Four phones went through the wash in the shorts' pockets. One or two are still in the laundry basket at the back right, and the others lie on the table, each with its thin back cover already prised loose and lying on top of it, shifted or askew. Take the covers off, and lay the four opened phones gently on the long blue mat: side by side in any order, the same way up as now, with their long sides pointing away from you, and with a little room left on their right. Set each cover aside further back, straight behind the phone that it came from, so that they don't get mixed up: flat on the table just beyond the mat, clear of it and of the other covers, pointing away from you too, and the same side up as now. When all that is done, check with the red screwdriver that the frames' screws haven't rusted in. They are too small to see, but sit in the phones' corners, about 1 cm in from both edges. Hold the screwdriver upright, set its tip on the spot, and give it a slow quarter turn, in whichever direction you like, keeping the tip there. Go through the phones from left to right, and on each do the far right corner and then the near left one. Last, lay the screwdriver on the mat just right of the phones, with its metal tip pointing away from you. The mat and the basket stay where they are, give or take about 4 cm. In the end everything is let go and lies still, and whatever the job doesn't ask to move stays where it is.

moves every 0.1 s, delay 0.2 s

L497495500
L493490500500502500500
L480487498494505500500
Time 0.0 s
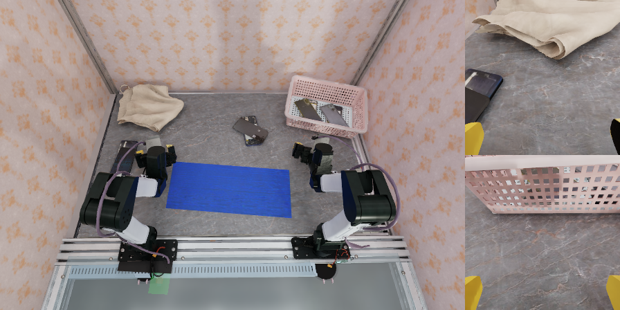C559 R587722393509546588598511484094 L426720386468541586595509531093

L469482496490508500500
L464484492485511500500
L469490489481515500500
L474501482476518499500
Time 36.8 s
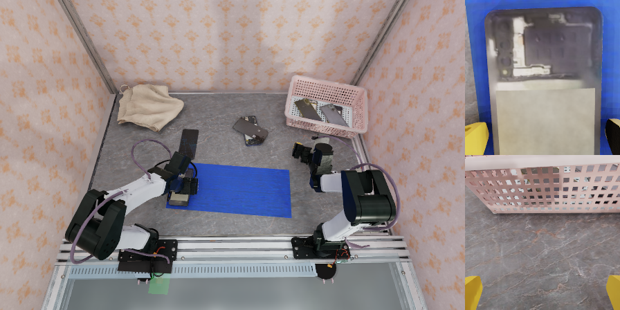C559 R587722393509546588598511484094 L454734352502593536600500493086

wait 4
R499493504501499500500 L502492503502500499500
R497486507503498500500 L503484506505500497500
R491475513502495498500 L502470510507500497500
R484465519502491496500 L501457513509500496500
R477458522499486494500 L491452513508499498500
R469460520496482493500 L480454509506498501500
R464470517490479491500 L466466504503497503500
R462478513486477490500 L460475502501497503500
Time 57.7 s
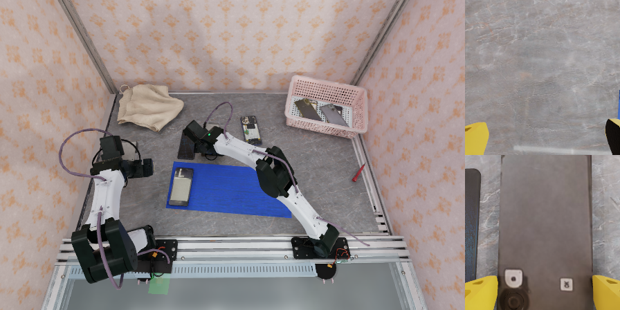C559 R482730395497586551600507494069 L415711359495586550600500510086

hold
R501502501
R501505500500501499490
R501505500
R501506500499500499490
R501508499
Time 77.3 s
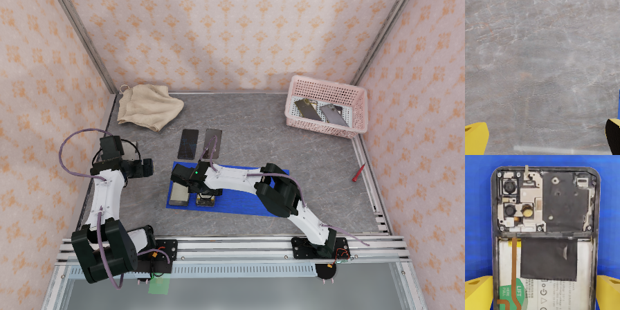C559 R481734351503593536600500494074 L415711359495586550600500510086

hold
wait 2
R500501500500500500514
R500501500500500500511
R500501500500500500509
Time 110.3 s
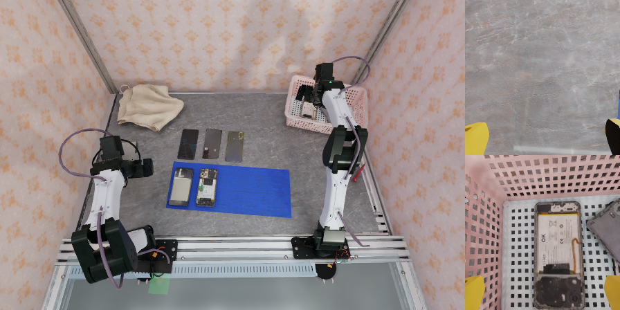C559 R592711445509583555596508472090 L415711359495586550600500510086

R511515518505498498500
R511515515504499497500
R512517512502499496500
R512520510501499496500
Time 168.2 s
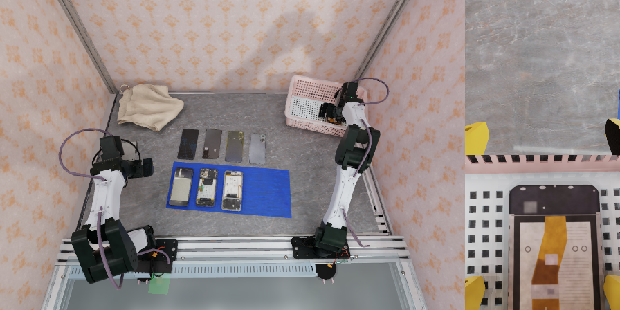C559 R624732443513586550596501473090 L415711359495586550600500510086

R501488501
R500488501
R500488501
R500488501
R500488501
R500488501
R500488501
R500489501
R501489501
R501489502
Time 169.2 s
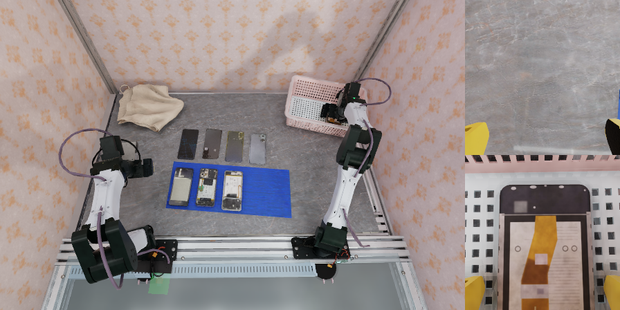C559 R625732442513586549596501473090 L415711359495586550600500510086

R501489502
R501489502
R501488502
R501489502
R501488502
R501488502
R501489502
R501488502
R501488502
R501488502
R501488502
R501489502
R501490502
R501493502
R501497501
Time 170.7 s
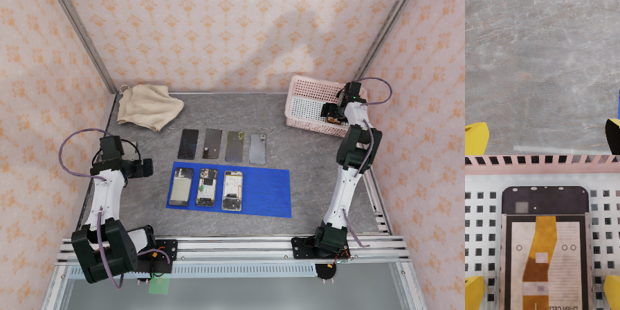C559 R625730442513585550596501473090 L415711359495586550600500510086

R501498501
R501498501
R500501501
R500504501
R500506500500501500500
R500509500499501500500
R500511499
R500513499498501500500
R500515499
R500517499497501500500
R500520498497500501500
R500522498496501501500
R499525497496500501500
R499527497496501501500
R499529497495501501500
R499532496495501501500
R499534496494500501500
R499537495494500501500
R499539495493501502500
R499541494493501502500
R499544494492501502500
R498546493492501502500
R498545494492501502466
R499542494493501502466
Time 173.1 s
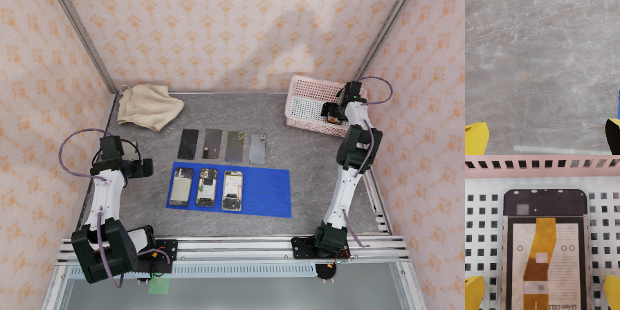C559 R625731442513586550596501473090 L415711359495586550600500510086

R499540494493501502481
R498539494493501502500
R498539494493501502500
R499539494493501502500
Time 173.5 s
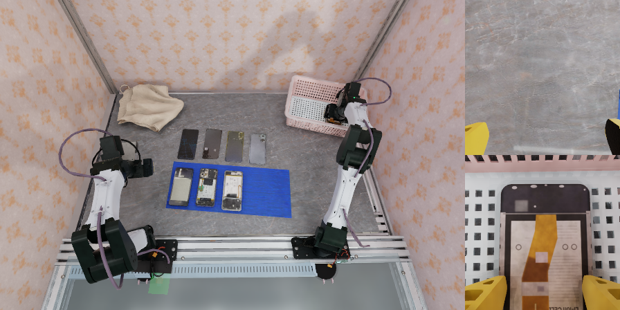C559 R625731442513586549596501473057 L415711359495586550600500510086

R499539494493501502500
R499539494493501502500
R499539494493501502500
R499539494493501502500
R499537495494501501500
R500500500500500500500
R500500500
hold
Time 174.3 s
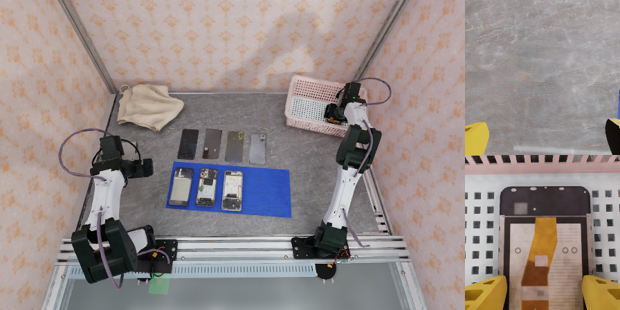C559 R625732443513586550596501473056 L415711359495586550600500510086

hold
R500501499500500500534
R500502499499500500534
R500502499499500500519
hold
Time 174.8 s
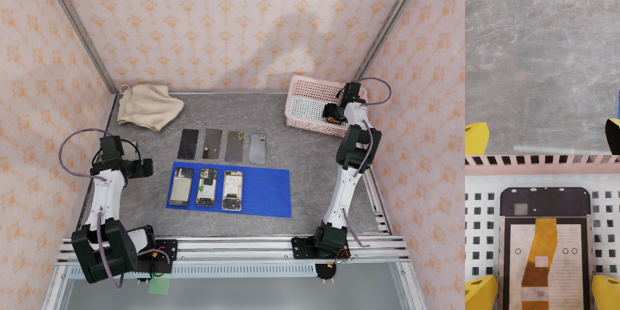C559 R625732443513586550596501473089 L415711359495586550600500510086

hold
hold
R500503501
R500506501
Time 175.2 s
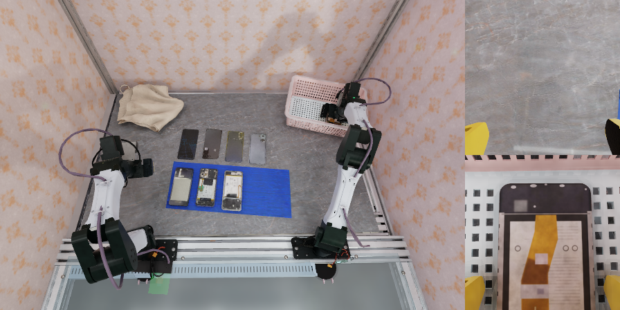C559 R625732442513586549596501473090 L415711359495586550600500510086

R500505501
R500507500499500500500
R500509500
R500508500
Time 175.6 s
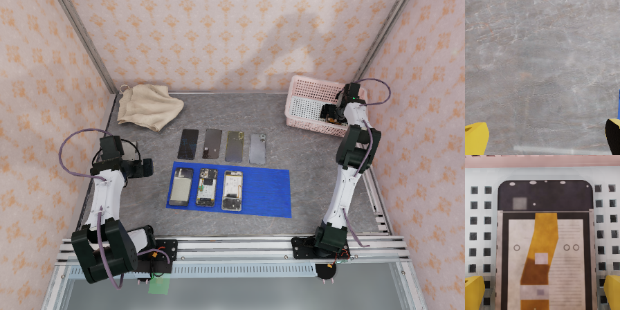C559 R625733442512587548596501473090 L415711359495586550600500510086

R500509500
R500511499499500500500
R500514499498500501500
R500516498
R499518498
R499520497497500501500
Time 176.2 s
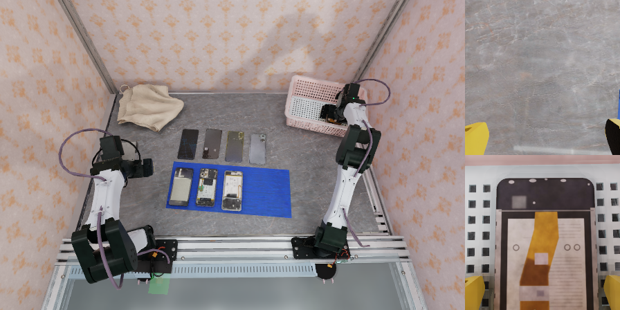C559 R625734442512587548596501473090 L415711359495586550600500510086

R499522496496500501500
R499524496496500501500
R499524496496500501500
R498524495496500501500
R500500500500500500500
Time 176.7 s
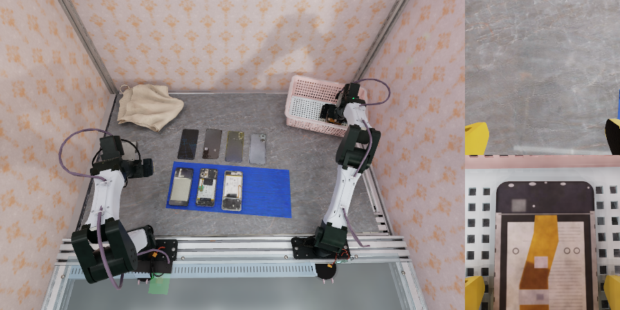C559 R625734443513586549596501473090 L415711359495586550600500510086

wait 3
R500503500500500500466
R500504499499500500466
R500504499499500500481
R499504499499500500483
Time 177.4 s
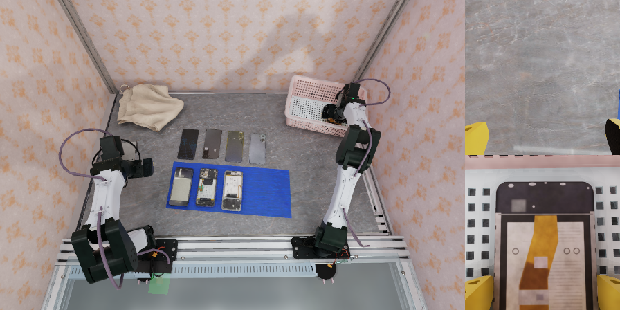C559 R625734443513586549596501473074 L415711359495586550600500510086

R499504499499500500483
R500504500499500500483
R499504500
R500504499
R499504499
R499504499
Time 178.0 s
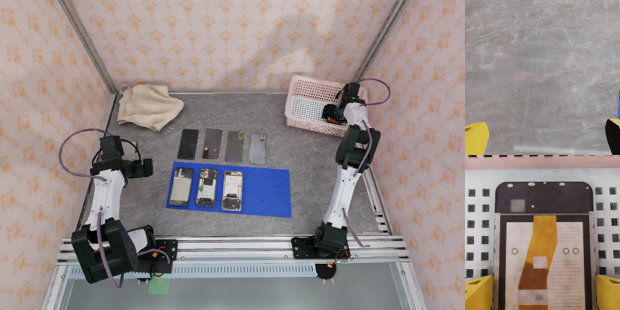C559 R625734443513586549596501473074 L415711359495586550600500510086

R499504499
R499504499
R499504499
R500504499
R499504499
R499504499
R499504499
R499504499
R499504499
R499503499
R499504499
R499503499
R499503499
R499503499
R500503499
R499504499
R499504499
R499503499
R500503499
R500503499
R499503499
R499494501501500500490
R500484503503500500490
R501462505506500499490
R501440508510500497490
R498419505513500496490
R498421507514500496490
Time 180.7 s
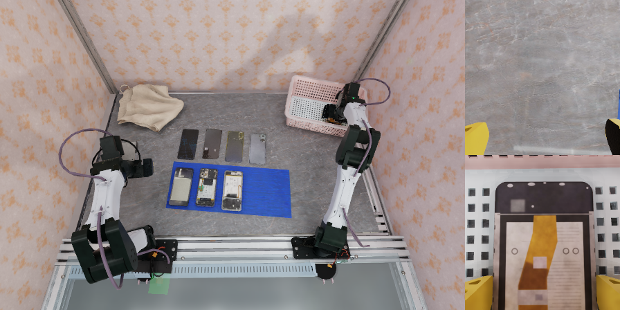C559 R625733442512587547596501473074 L415711359495586550600500510086

R500423508514500496490
R502429509514500496490
R498415506516501496490
R498418506515501496490
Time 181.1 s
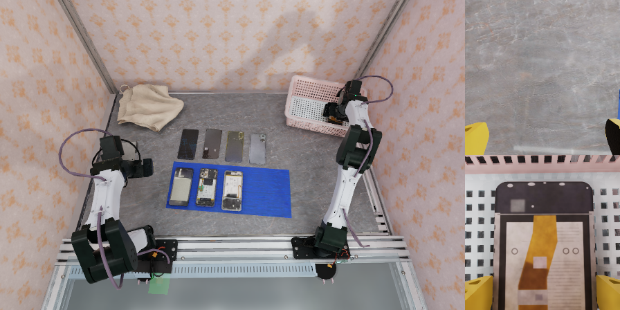C559 R625729441513587548596501473074 L415711359495586550600500510086

R498419508516501496490
R499426509515500496490
R493415502516500496490
R492420501515500496490
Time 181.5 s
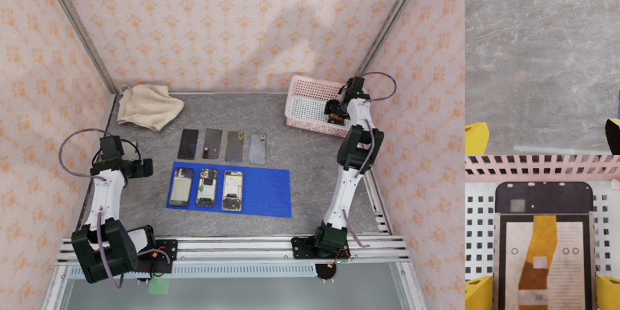C559 R625723441513586549596501473074 L415711359495586550600500510086

R493421502515500496490
R487410498516501496490
R488424497514501497490
R481415489514501497490
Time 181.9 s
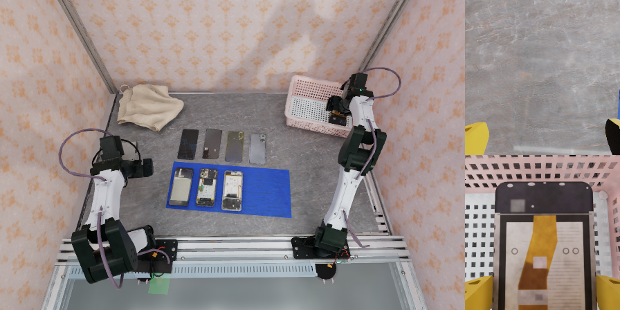C559 R624715440514584552596501474074 L415711359495586550600500510086

R485424491514501496490
R481415485515501496490
R487424490514502496490
R481428484513502497490
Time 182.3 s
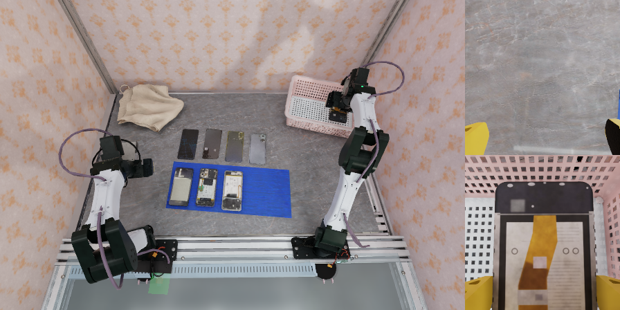C559 R619705437513582555597501475074 L415711359495586550600500510086

R476432479513502497490
R471434473512501497490
R466440473512501497490
R465447474512501497490
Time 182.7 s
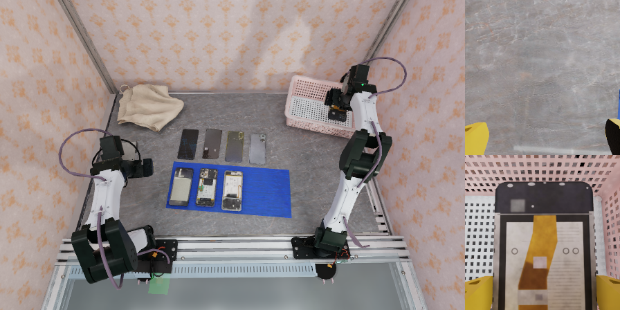C559 R614699432513582556597501476074 L415711359495586550600500510086

R465458473511501498490
R466466477511502498490
R468469480512502498490
R469469483513503498490
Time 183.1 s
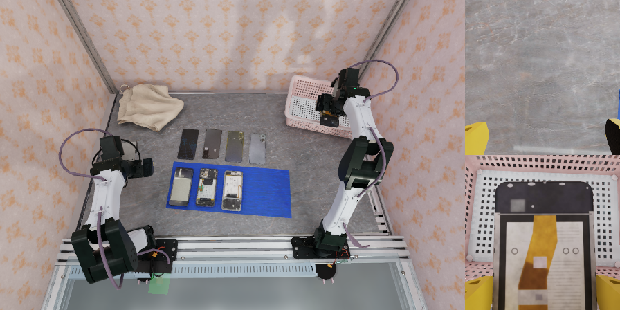C559 R601697420511585552598500480074 L415711359495586550600500510086

R469468483514503498490
R470468483514503499490
R470469483514503499490
R471469482514503500490
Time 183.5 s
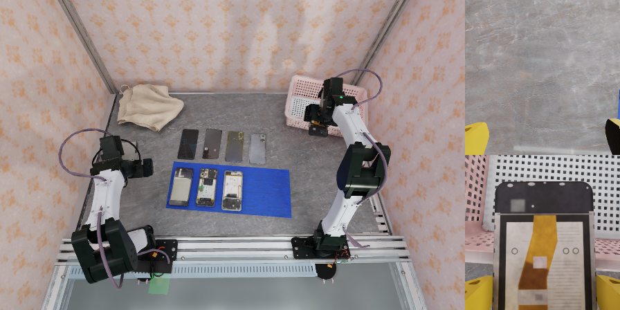C559 R589702412510587548598499482074 L415711359495586550600500510086

R471470480514503500490
R471471479514503501490
R472471478514503501490
R472472478514503502490
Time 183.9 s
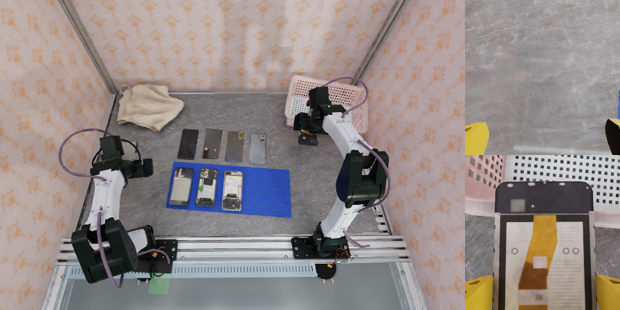C559 R579705402509588546599498484074 L415711359495586550600500510086

R472473478513503502490
R473475478513503502490
R473478477513503502490
R474481476512504503490
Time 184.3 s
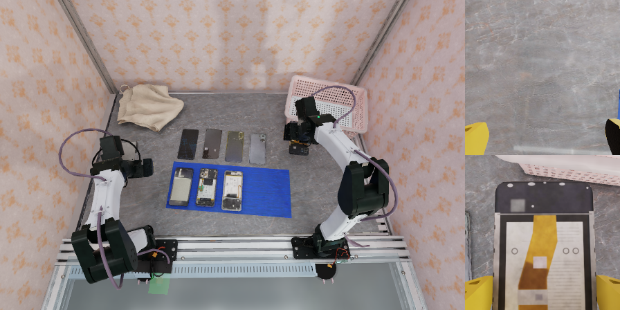C559 R568706393507589546599499487074 L415711359495586550600500510086

R474483476512504503490
R474484478513504504490
R475486477513504504490
R475487478513504504490
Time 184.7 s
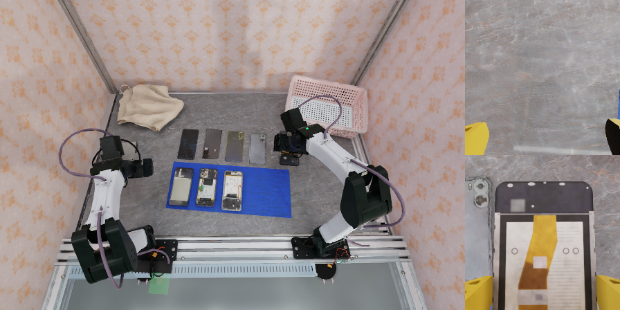C559 R558710382506589544599498490074 L415711359495586550600500510086

R475487479513504505490
R475488479512504505490
R476489478512504506490
R476489478512504507490
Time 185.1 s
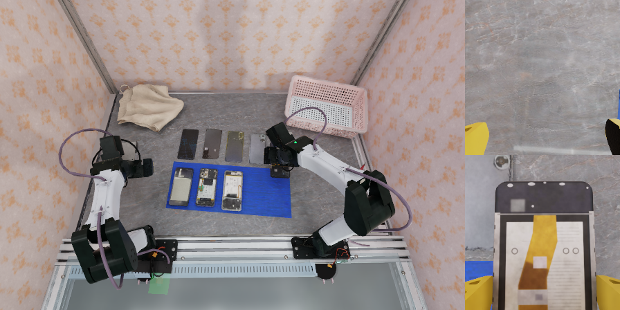C559 R549714371505590543600498493074 L415711359495586550600500510086

R476490477511504507490
R477494478510504507490
R478498480510504506490
R480502481509504506490
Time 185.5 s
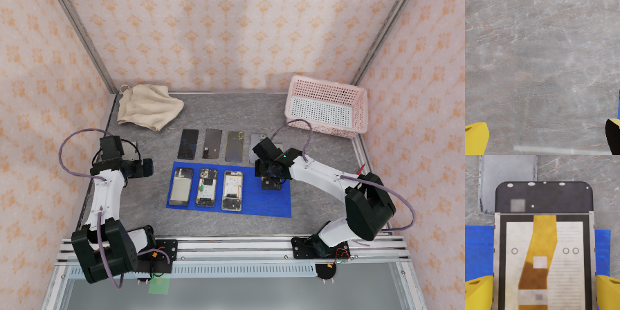C559 R540719361503590543600499496074 L415711359495586550600500510086

R487497491509505506490
R489500495510505506490
R492503498510505505490
R491506496510504504490
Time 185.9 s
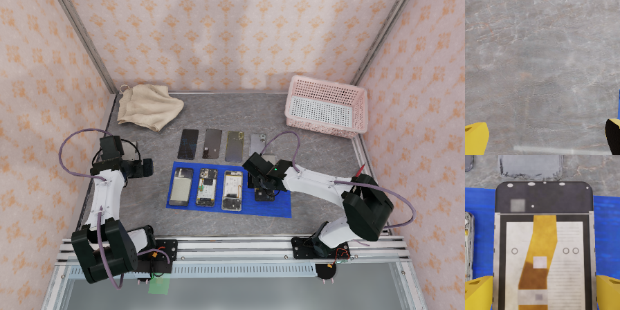C559 R535722354500590543600501497074 L415711359495586550600500510086

R491505498509504504490
R492501501510504505490
R493498503510504505490
R495497503510504505490
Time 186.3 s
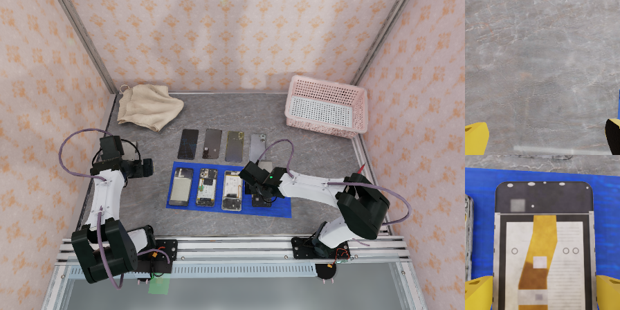C559 R533728350500590544600501497074 L415711359495586550600500510086

R495497503509504504490
R497494504508504504490
R497495505508504504490
R498496505509503504490
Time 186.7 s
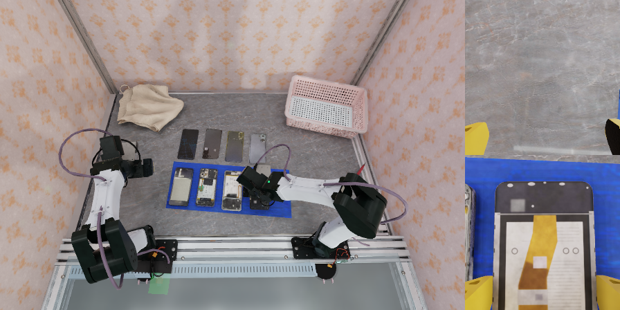C559 R531730348500589545600502497074 L415711359495586550600500510086

R498497504509503503490
R499495504508503503490
R498491506508503504490
R499489507508503504490
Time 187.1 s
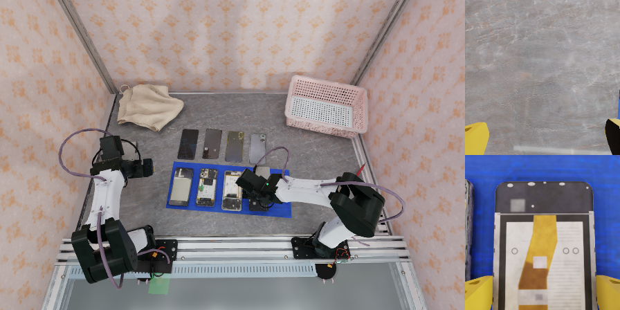C559 R531732348500589545600502497074 L415711359495586550600500510086

R500490506508503503490
R500490506508503503490
R500490506508503503490
R500490506508503503490
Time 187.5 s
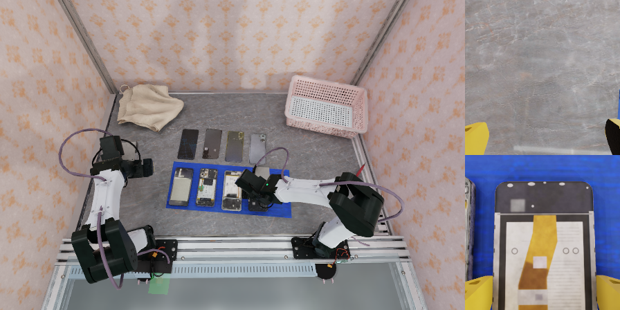C559 R531732348499589546600503496074 L415711359495586550600500510086

R501490506507503503490
R501490506507503503490
R501490506507503503490
R501490506507503503490
R501490506507503503490
R500490505507502503490
R498490504506501503490
R497490503505501503490
R497490503503501503490
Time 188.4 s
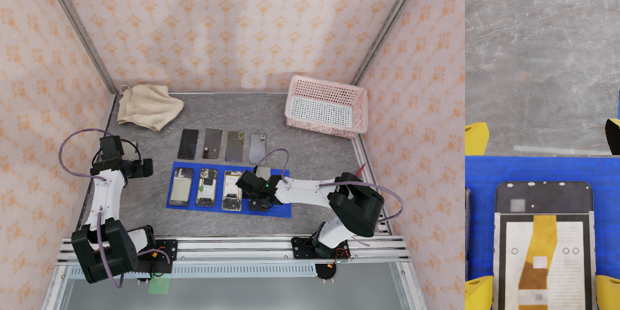C559 R532732348500587549600503495074 L415711359495586550600500510086

R498491502503500503490
R498491502503500503490
R498491502503500503490
R498492502502500502490
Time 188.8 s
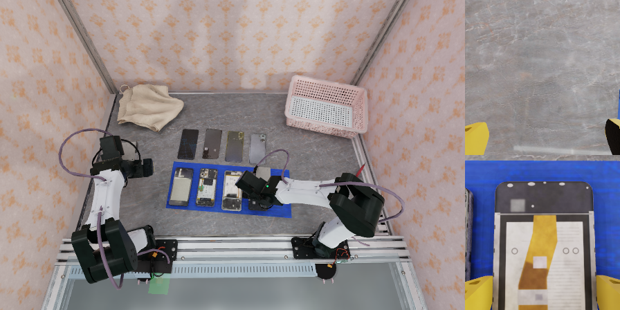C559 R531732349500587550600503494074 L415711359495586550600500510086

R498492502502500502490
R498492502502500502490
R498492502502500502490
R498492502502500502490
R498492502502500502490
R499495501
R500500501501500500490
R501504500499500498490
